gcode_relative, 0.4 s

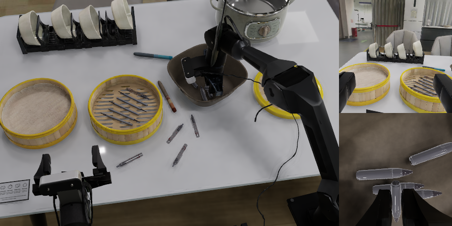R 466 -115 29, 7 1 -100, 100 2 7, 9. L 182 290 202, 100 0 2, 0 -100 1, 90. Camera -298 165 966, 59 -12 -80, -18 -98 1

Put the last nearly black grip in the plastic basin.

T1 G91 G1 X0.2 Y-1.1 Z-2.0 A0.2 B0.0 C-0.2 S0.0
